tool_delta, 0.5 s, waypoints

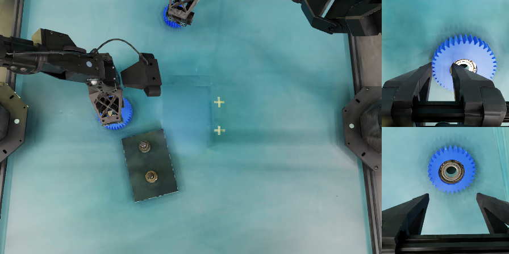R 12 757 464, -3 100 1, 33 0 94, 63. L -164 777 239, -2 100 3, 20 4 -98, 22. Camera 805, 3 98 22, 100 -3 0

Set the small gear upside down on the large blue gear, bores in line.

R505498522500500500501 L496500503499500501478
